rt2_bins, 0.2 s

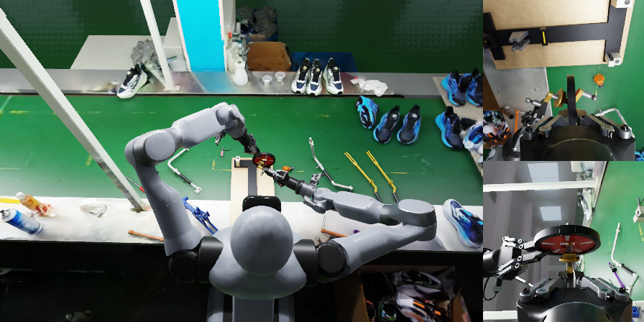R 449 -39 267, 49 87 -1, -3 0 -100, 10. L 498 -20 305, -2 -51 -86, 100 -2 -1, 12. Camera -192 33 1330, 54 2 -84, 3 -100 -1

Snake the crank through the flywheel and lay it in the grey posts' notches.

0 129 125 128 127 128 139 255 129 128 128 128 128 115 255
